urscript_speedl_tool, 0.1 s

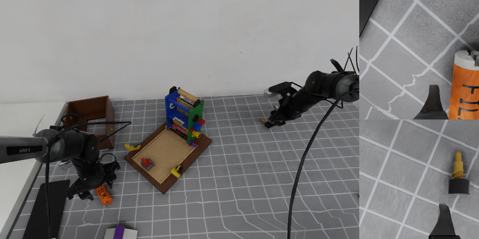R 321 539 457, -13 95 27, 91 0 42, 42. L -251 570 230, -8 99 -7, 76 11 65, 48. Camera 597, -2 75 66, 100 3 0

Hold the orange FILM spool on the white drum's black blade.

speedl(in_tool([0.000, 0.000, 0.000, 0.00, 0.00, 0.00]), a=5) # right
rq_move(149) # right
speedl(in_tool([-0.001, 0.000, 0.017, 0.00, 0.00, 0.00]), a=5) # left
rq_move(131) # left
